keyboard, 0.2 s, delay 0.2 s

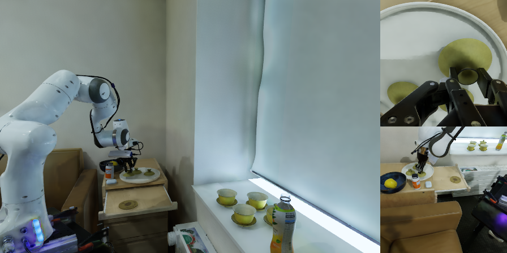R -399 461 1397, 5 97 24, -98 1 18, 28. Camera 558, 0 13 99, 100 1 0

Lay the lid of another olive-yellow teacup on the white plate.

> x28
